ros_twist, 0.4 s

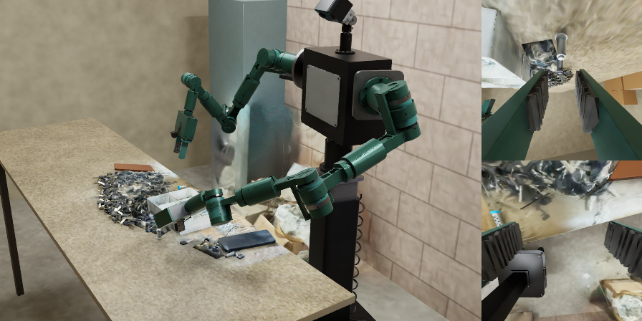R 444 -443 107, 26 4 -96, -1 -100 -4, 80. L 634 95 73, 35 -74 -57, 91 42 1, 25. Camera 947 1676 862, -32 -88 -34, -94 34 0

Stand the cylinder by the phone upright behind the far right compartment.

right_twist: {linear: {x: 0.000, y: 0.000, z: 0.000}, angular: {x: 0.00, y: 0.00, z: 0.00}}
right_gripper: {position: 0.080}
left_twist: {linear: {x: -0.076, y: 0.100, z: 0.004}, angular: {x: 0.02, y: -0.03, z: -0.02}}
left_gripper: {position: 0.026}
